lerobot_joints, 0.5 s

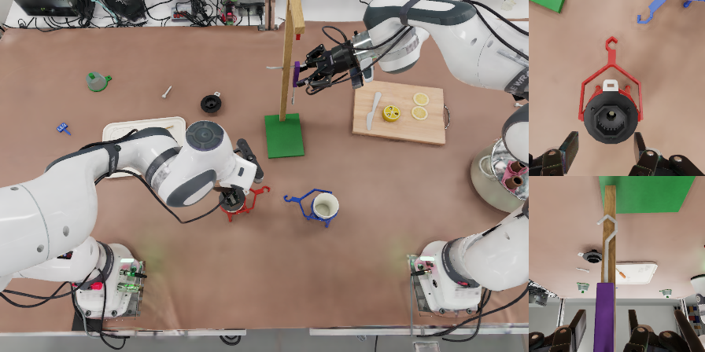R joints 24 17 2 -113 77 126 60, 531 -77 257, -6 86 -51, -100 -7 -1, 45. L joints -8 -21 -58 -146 -23 134 15, 187 137 181, 2 -2 -100, -89 -45 -1, 58. Camera -92 24 1045, 36 1 -93, 0 -100 -1
{"right_j1.pos": 23.9, "right_j2.pos": 16.9, "right_j3.pos": 1.9, "right_j4.pos": -112.5, "right_j5.pos": 77.3, "right_j6.pos": 126.1, "right_j7.pos": 59.5, "right_grip.pos": 54, "left_j1.pos": -7.9, "left_j2.pos": -20.6, "left_j3.pos": -58.0, "left_j4.pos": -146.4, "left_j5.pos": -22.6, "left_j6.pos": 133.9, "left_j7.pos": 15.2, "left_grip.pos": 68}

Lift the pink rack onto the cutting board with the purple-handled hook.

{"right_j1.pos": 24.2, "right_j2.pos": 17.9, "right_j3.pos": 1.9, "right_j4.pos": -111.6, "right_j5.pos": 77.8, "right_j6.pos": 126.4, "right_j7.pos": 59.3, "right_grip.pos": 53, "left_j1.pos": -7.6, "left_j2.pos": -20.0, "left_j3.pos": -58.1, "left_j4.pos": -146.5, "left_j5.pos": -22.7, "left_j6.pos": 134.3, "left_j7.pos": 15.3, "left_grip.pos": 68}
